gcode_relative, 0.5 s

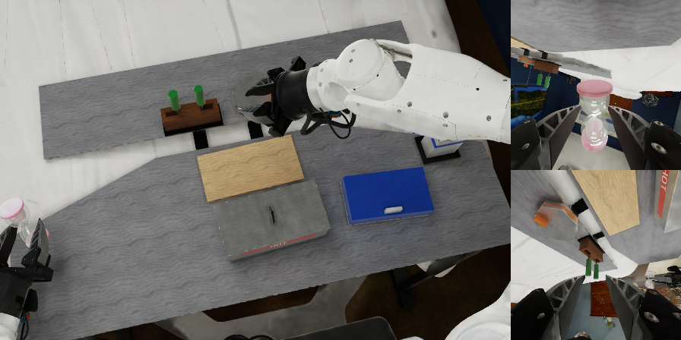R 513 -19 335, 37 65 -66, -87 50 1, 39. L 390 410 262, 95 -28 -16, 24 94 -22, 43. Camera 72 65 1143, 35 -8 -93, -22 -98 0

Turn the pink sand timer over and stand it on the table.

T1 G91 G1 X0.0 Y0.0 Z0.0 A0.0 B0.0 C0.0 S39.7
T2 G91 G1 X-63.3 Y-2.9 Z-1.6 A3.0 B-10.1 C6.8 S32.4
